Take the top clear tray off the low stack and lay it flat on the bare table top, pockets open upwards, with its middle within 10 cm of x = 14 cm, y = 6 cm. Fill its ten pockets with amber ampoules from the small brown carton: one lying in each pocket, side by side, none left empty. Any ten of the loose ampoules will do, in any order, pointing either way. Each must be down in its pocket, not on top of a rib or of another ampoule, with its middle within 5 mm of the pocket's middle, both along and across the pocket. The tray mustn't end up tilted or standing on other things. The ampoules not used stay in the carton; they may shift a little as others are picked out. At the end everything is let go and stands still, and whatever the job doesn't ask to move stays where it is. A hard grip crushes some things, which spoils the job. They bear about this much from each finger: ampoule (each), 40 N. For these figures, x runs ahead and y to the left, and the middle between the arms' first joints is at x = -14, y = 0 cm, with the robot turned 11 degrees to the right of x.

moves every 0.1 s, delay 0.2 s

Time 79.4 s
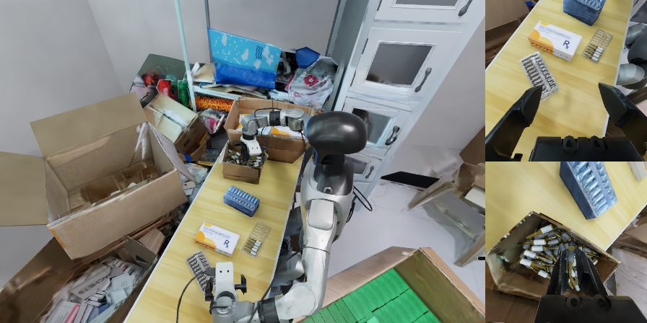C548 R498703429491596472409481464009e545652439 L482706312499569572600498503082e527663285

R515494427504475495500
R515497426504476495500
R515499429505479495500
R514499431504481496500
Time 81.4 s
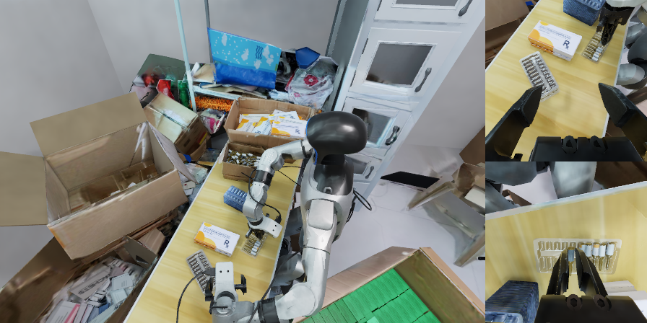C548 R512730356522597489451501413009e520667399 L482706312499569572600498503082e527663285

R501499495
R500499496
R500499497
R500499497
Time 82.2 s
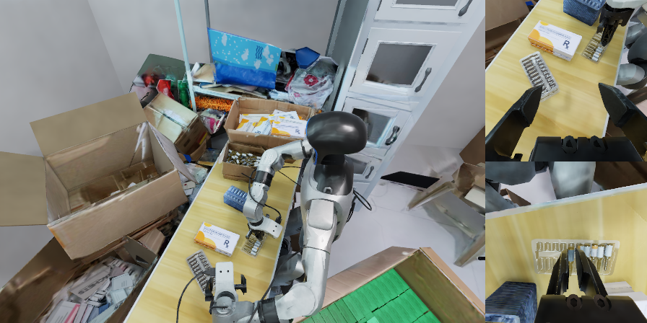C548 R512730355521597488452500412009e520667399 L482706312499569572600498503082e527663285

hold
R500500500500499499506
R500500500500499499506
hold
hold
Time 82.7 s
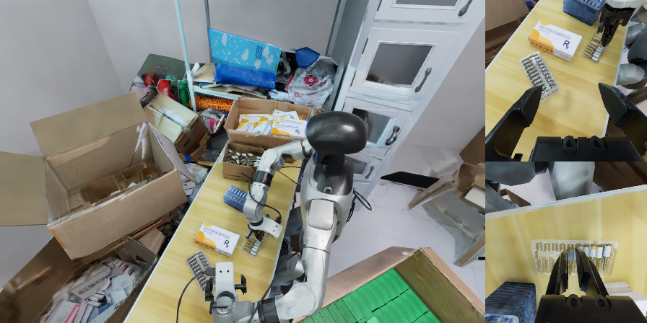C548 R512730354521597488452499412012e520667399 L482706312499569572600498503082e527663285

hold
hold
R500494501
R500487501
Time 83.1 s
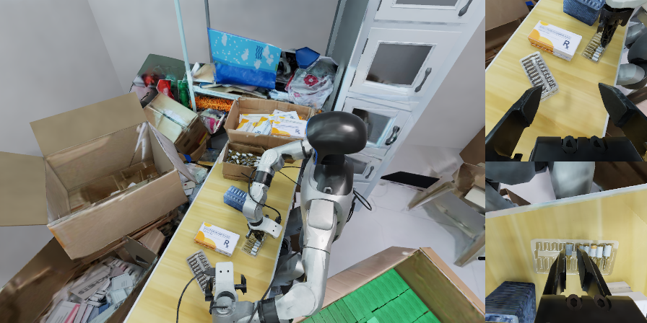C548 R512730355522597488452500412014e520667399 L482706312499569572600498503082e527663285

R501475507500504500500
R499468516501510499500
R501467526501520497500
R502470530501527495500
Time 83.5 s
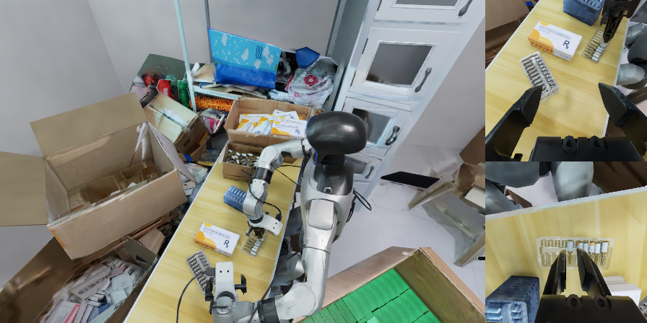C548 R512725357521597488450500413014e520665402 L482706312499569572600498503082e527663285

R502473534502531495500
R503474534502532495500
R502475536502532495500
R501475536502533495500
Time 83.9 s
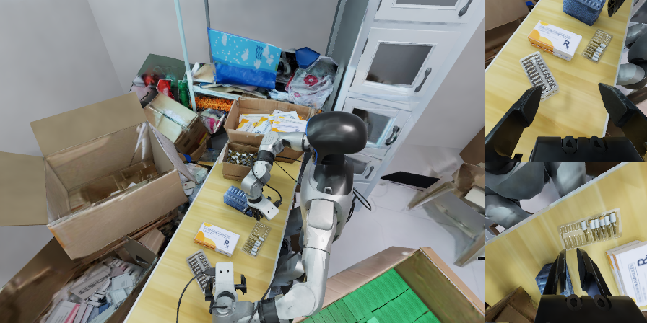C548 R511715369521597484425505434014e522659416 L482706312499569572600498503082e527663285

R501475536501533495500
R500475537502534495500
R500476538502534495500
R499476538502533495500
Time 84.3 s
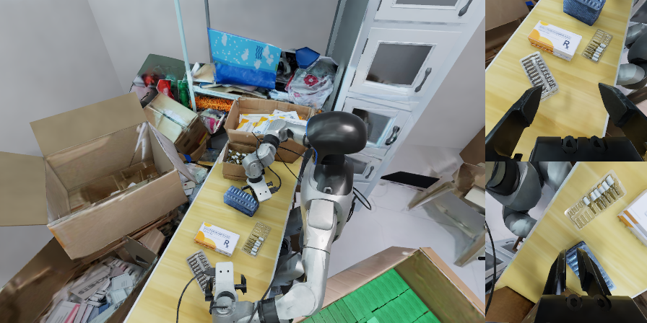C548 R511707383518596479405511470014e529655427 L482706312499569572600498503082e527663285

R499477539502533495500
R499478540502534495500
R499481541502534495500
R498483543502534495500e521481511
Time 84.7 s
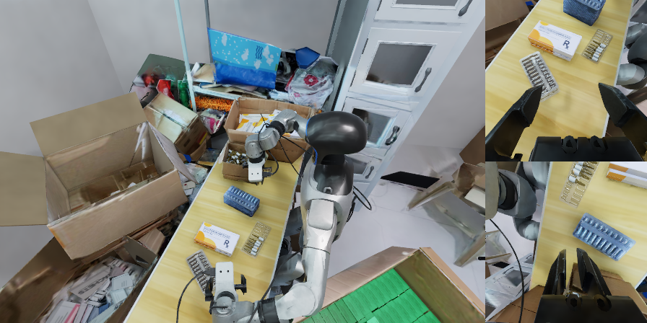C548 R511698397514596475402517510014e537649435 L482706312499569572600498503082e527663285

R497491544502534495500e519485509
R497499546503535495500
R498513543503531495500
R498522543503528496500
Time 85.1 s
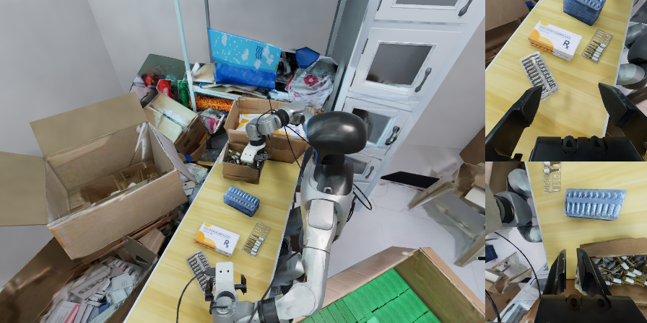C548 R510693411509596473415522548014e544644439 L482706312499569572600498503082e527663285

R498523534502518498500
R498519528502510500500
R498509517502504501500
R499504511
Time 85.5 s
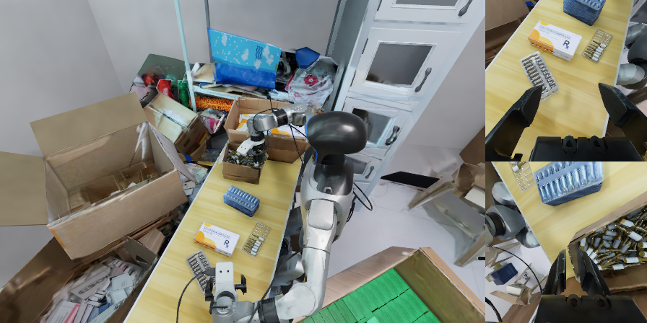C548 R510701423507596472433526570014e547647440 L482706312499569572600498503082e527663285

R499500507
R500500506
R500500506
R500500505
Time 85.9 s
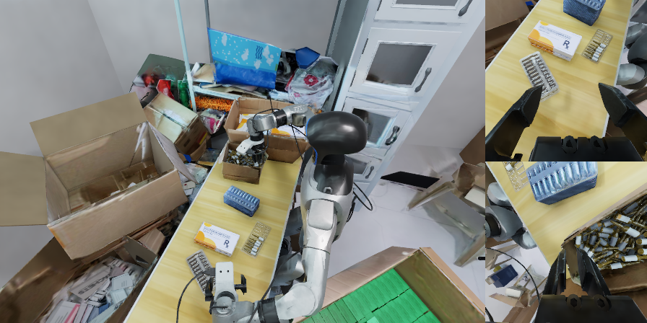C548 R510702425506596472434525571014e547648440 L482706312499569572600498503082e527663285

R500500505
R500500503
hold
hold
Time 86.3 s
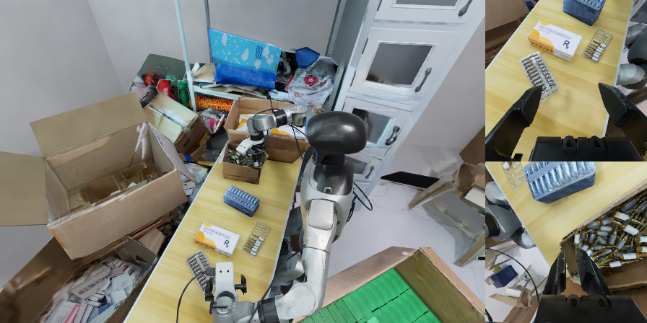C548 R510702426506596473435524572014e548648440 L482706312499569572600498503082e527663285

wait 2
R499507501
R499514501
R499519501
R499519499
R498517499
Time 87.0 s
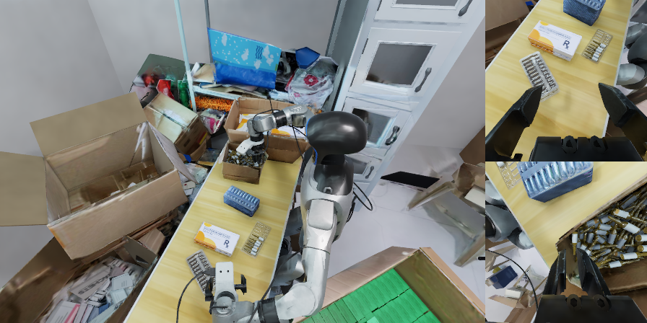C548 R510705427506596474435524573014e548649440 L482706312499569572600498503082e527663285

R499515499
R499513499
R500512499
R499510498
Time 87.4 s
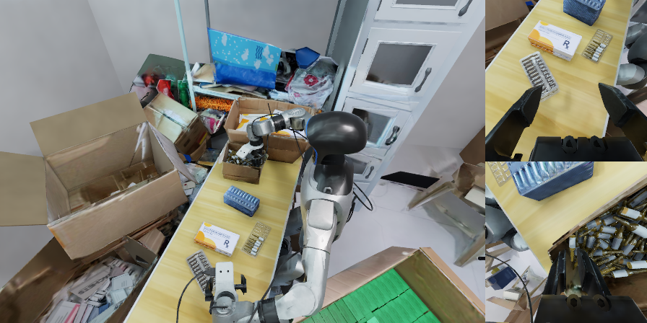C548 R510711427506596474435524573014e547652440 L482706312499569572600498503082e527663285

R500508498
R500505498
R501503498
R500502498
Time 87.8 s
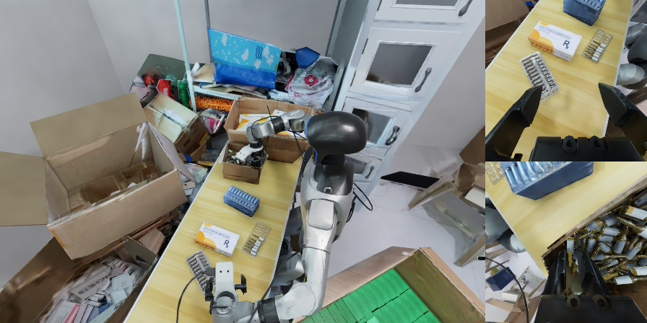C548 R509714428505596474435523573014e547654439 L482706312499569572600498503082e527663285

R501502497
R501502498
R501501497
R500501498
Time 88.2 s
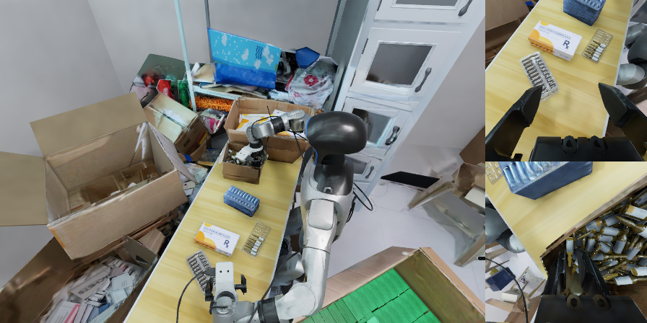C548 R509714428505596474435523573014e547654439 L482706312499569572600498503082e527663285

hold
hold
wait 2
R500500500499499500492
R500500499499499500492
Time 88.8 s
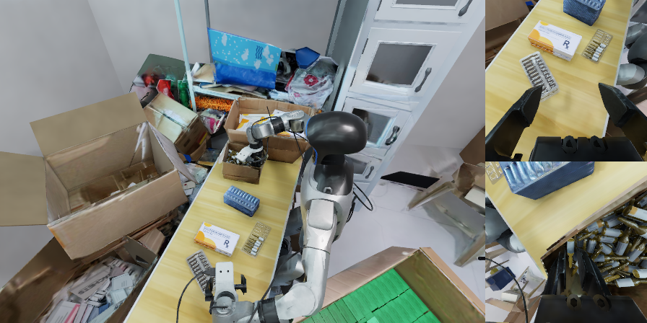C548 R509715427506596473435524572014e547654439 L482706312499569572600498503082e527663285

hold
hold
hold
R500493502
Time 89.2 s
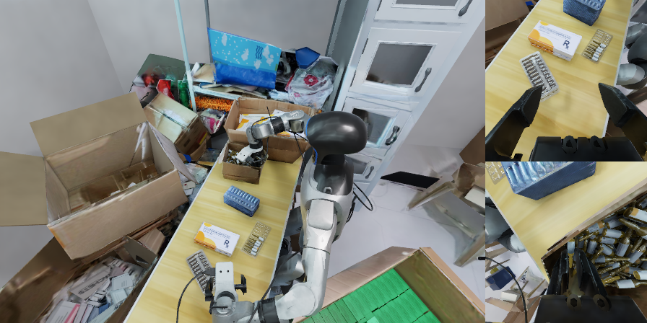C548 R509715427506596473434524571009e547654439 L482706312499569572600498503082e527663285

R500486503
R500472506
R499463508
R500454504500490501500
R501451499500480502500
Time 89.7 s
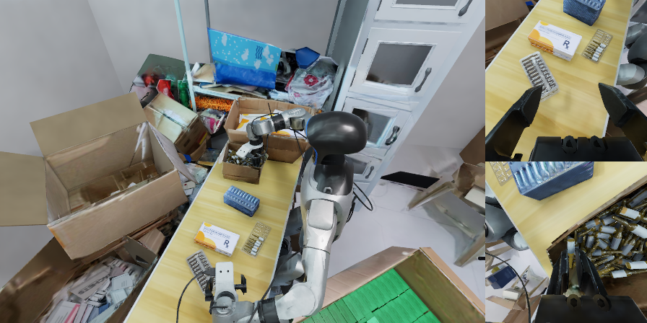C548 R509709428506596472435524572009e547651440 L482706312499569572600498503082e527663285

R502465481500471504500
R503482465500468504500
R504495454499467504500
R502500451499467505500
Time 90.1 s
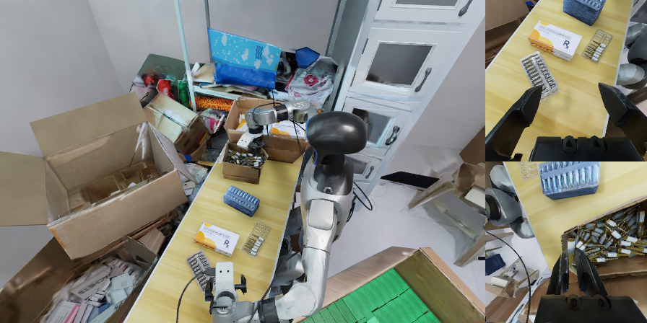C548 R509694426509596474419522554009e548643440 L482706312499569572600498503082e527663285

R501506451499467506500
R500509453499467506500e479501490
R500513455500468506500e476502488
R502517456499468505500
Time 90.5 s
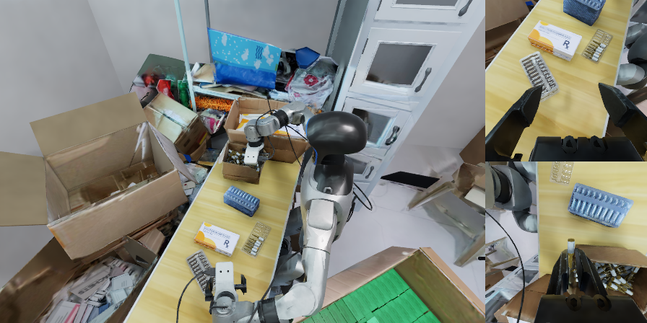C548 R510695409513596477403518518009e543644438 L482706312499569572600498503082e527663285

R504522456499468504500
R500522459499468506500
R500523460500468506500
R499524461500468507500
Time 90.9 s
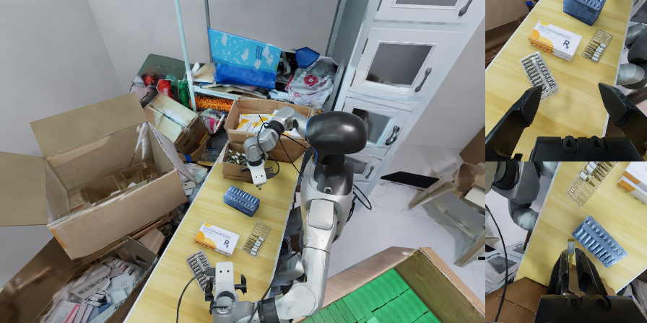C548 R511702393516597482403512478009e533648432 L482706312499569572600498503082e527663285

R498524462500468507500
R498524462500468506500
R498524462500468506500
R498525462499468506500
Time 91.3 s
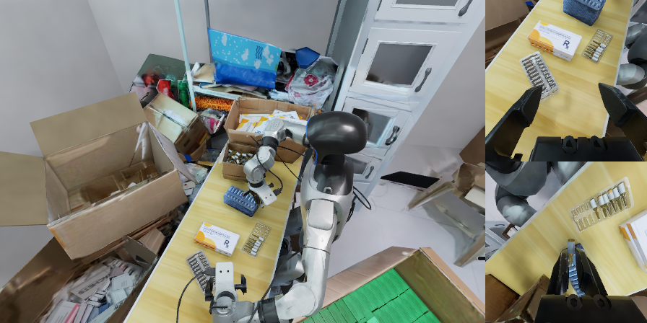C548 R512711378517598487419506442009e525653422 L482706312499569572600498503082e527663285

R497526466500473506500
R497527469500478505500
R497527479500487503500
R497527487500494502500
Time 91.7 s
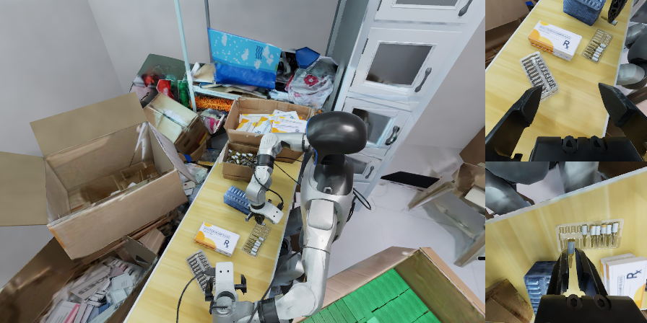C548 R512720364514599492445501416009e519659409 L482706312499569572600498503082e527663285

R498522495
R499516498
R500508499
R501503499
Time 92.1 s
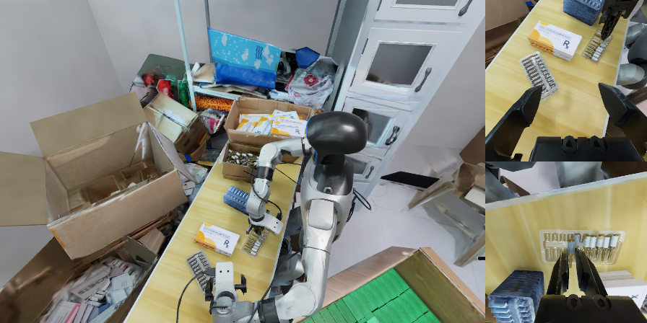C548 R511729359512599493452500412009e519663402 L482706312499569572600498503082e527663285

R502501498
R503500498
R503500498
R503500498
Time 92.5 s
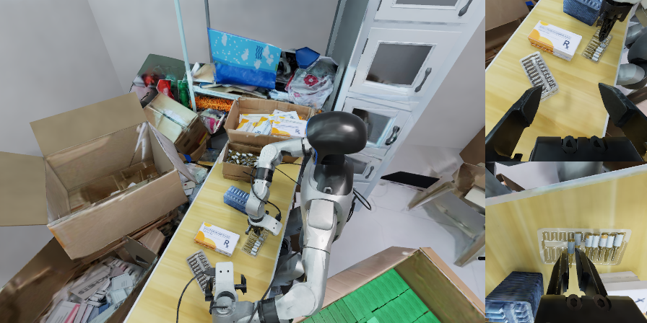C548 R510730360512599493452500412009e519664402 L482706312499569572600498503082e527663285

R503500498
R502500498
hold
hold
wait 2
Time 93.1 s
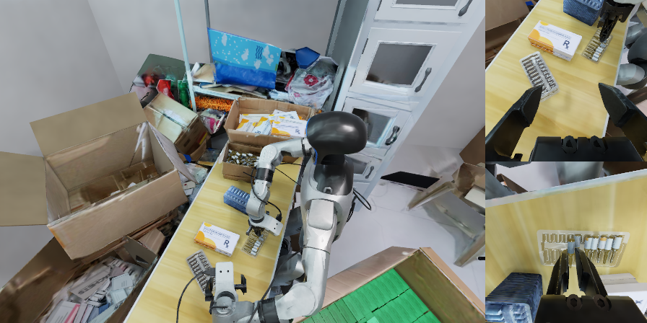C548 R511730359512599493453500412009e519664401 L482706312499569572600498503082e527663285

R501500500
R503500500
R503500500
hold
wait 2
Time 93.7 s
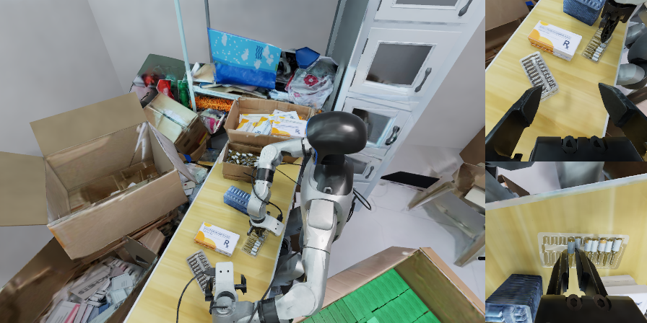C548 R512730359513599493453500412009e519664401 L482706312499569572600498503082e527663285

R500500501500500500509
R499500501500500500509
R499500501500500500506
hold
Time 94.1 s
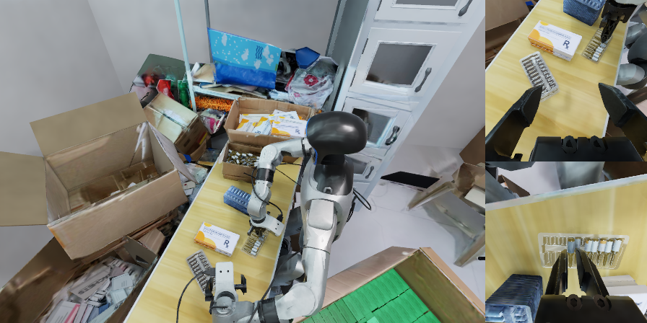C548 R512730359513599493453500412014e519664402 L482706312499569572600498503082e527663285

hold
hold
R499495501
R500489501
R498479506
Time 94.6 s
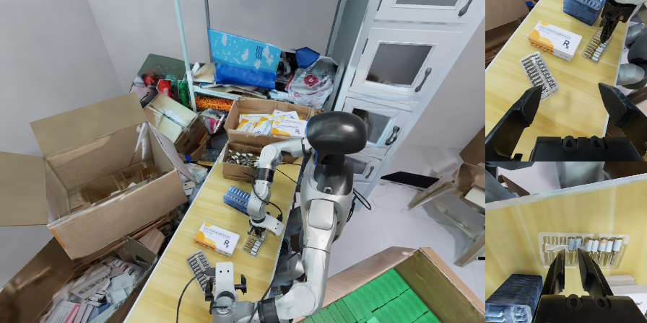C548 R512730359513599493453500412017e519664402 L482706312499569572600498503082e527663285

R496471510
R493469525499502500500
R491471536499504500500
R488471548499506501500
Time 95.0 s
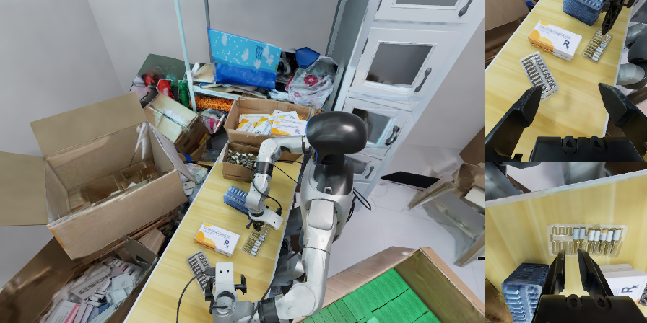C548 R510724364512599494452500412017e519660407 L482706312499569572600498503082e527663285

R487471551498506501500
R485470555498509503500
R484471555498511503500e527484535
R482470555499515504500e528486530
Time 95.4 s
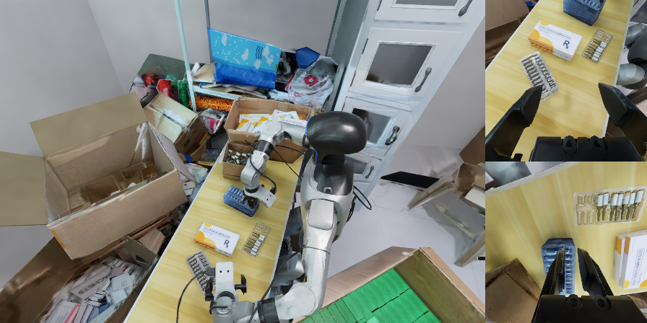C548 R505715384510599494442500418017e524652422 L482706312499569572600498503082e527663285

R480471556499518505500
R479473560499522507500
R479476561499524507500
R479484560499525507500
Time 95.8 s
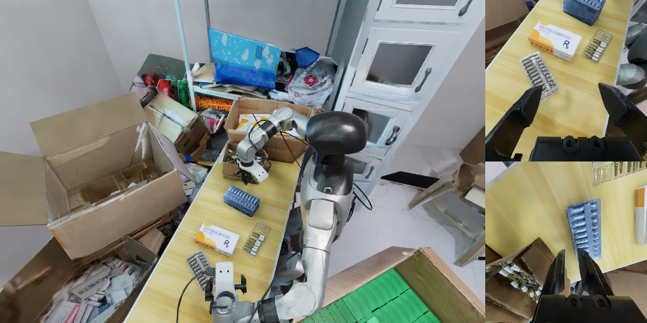C548 R499705406503600493427498432017e534646433 L482706312499569572600498503082e527663285

R479491560499527507500
R481498554499523507500
R483501548500518506500
R486502536500510504500
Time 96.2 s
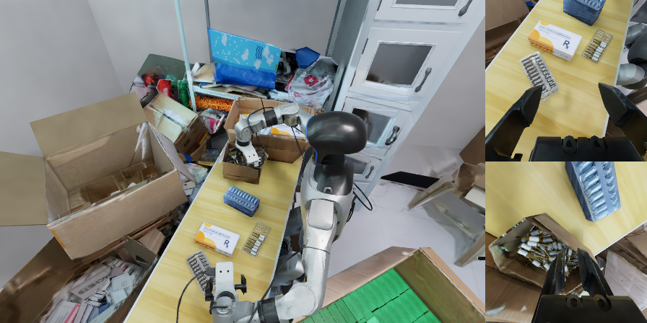C548 R493702427495600495410493456017e539645436 L482706312499569572600498503082e527663285

R489503528500505503500
R494501518
R497498510
R498497503
